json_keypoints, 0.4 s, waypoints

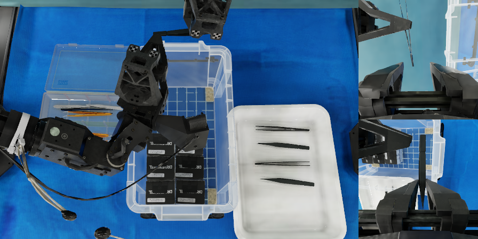R 154 -19 260, -20 17 -96, 98 0 -20, 9. L 118 42 245, 93 -28 -23, -23 4 -97, 41. Camera -163 -2 766, 30 2 -95, 2 -100 -1
{"right": {"points": [177.4, -39.8, 375.9, 139.3, -18.9, 263.1, 168.1, -18.8, 257.2]}, "left": {"points": [6.7, 75.7, 273.0, 111.3, 43.0, 215.4, 125.5, 40.6, 274.7]}}

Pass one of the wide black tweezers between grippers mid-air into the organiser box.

{"right": {"points": [176.8, -38.6, 385.4, 143.2, -15.3, 272.2, 162.8, -15.1, 268.2]}, "left": {"points": [8.2, 71.8, 283.4, 113.4, 37.4, 227.5, 127.1, 37.1, 288.4]}}
